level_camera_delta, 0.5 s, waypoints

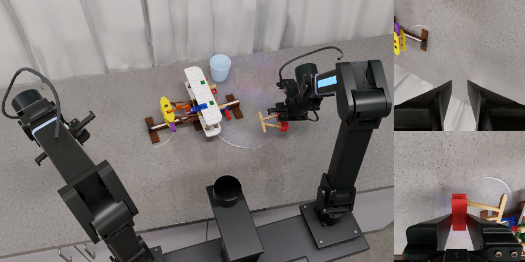R 274 1036 680, -24 95 21, -96 -20 -19, 24. L -302 855 485, 6 94 35, -76 27 -59, 22. Camera 1146, 0 85 52, 100 0 0

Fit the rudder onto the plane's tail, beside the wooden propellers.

R363438517511454537476 L595491615504533466508
